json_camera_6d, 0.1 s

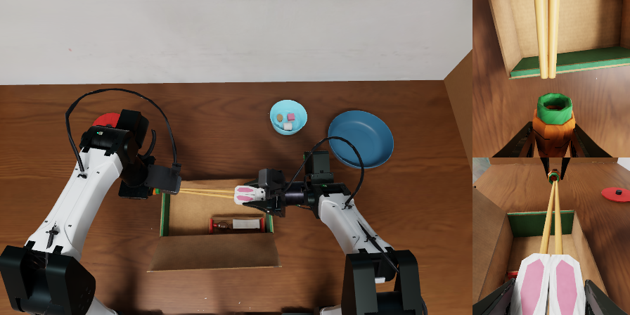R 31 94 777, -95 6 30, 8 -90 42, 45. L -221 79 784, 6 42 90, -9 90 -42, 23. Camera 896, 1 -41 -91
{"right": {"position": [0.031, 0.094, 0.777], "rotation": [-0.296, -0.423, -0.857, 0.078, -0.905, 0.419], "gripper": 0.045}, "left": {"position": [-0.221, 0.079, 0.784], "rotation": [0.994, 0.054, -0.091, -0.087, 0.904, -0.419], "gripper": 0.023}}

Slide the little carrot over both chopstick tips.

{"right": {"position": [0.031, 0.094, 0.777], "rotation": [-0.297, -0.421, -0.857, 0.077, -0.905, 0.417], "gripper": 0.035}, "left": {"position": [-0.215, 0.074, 0.785], "rotation": [0.997, 0.045, -0.069, -0.070, 0.903, -0.425], "gripper": 0.000}}
